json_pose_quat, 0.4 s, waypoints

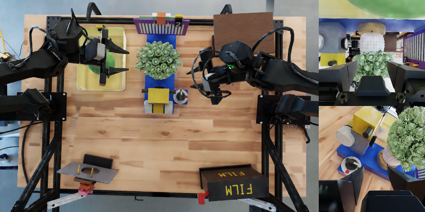R 100 -105 140, -2 77 -64, 88 32 35, 42. L 159 125 141, -2 -93 -38, 100 -1 -2, 51. Camera -14 -5 737, 3 2 -100, 2 -100 -2
{"right": {"position": [0.100, -0.105, 0.140], "rotation": [0.226, -0.459, -0.781, -0.358], "gripper": 0.042}, "left": {"position": [0.159, 0.125, 0.141], "rotation": [0.387, 0.586, 0.587, -0.402], "gripper": 0.051}}

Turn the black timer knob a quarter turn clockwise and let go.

{"right": {"position": [0.083, -0.105, 0.137], "rotation": [0.172, -0.409, -0.828, -0.343], "gripper": 0.035}, "left": {"gripper": 0.050}}
